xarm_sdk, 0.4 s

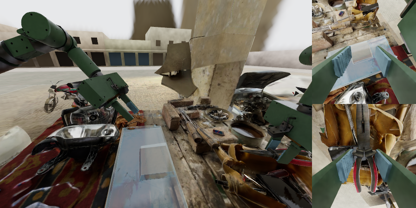R 358 -388 156, 0 1 -100, 98 -19 0, 40. L 442 81 251, -12 -63 -76, -99 17 1, 48. Base. Camera 132 -3 430, 91 0 -42, 0 -100 0
right.set_servo_cartesian([358.4, -388.4, 156.2, 179.9, -0.4, 79.0])
right.set_gripper_position(395)
left.set_servo_cartesian([442.4, 80.9, 251.2, 179.4, -40.1, -99.4])
left.set_gripper_position(474)
base.move(0.0, 0.0, 0.0)

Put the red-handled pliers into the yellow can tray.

right.set_servo_cartesian([359.2, -392.9, 55.2, 180.0, 0.4, 79.2])
right.set_gripper_position(0)
left.set_servo_cartesian([442.7, 81.0, 251.2, 179.4, -40.1, -99.3])
left.set_gripper_position(469)
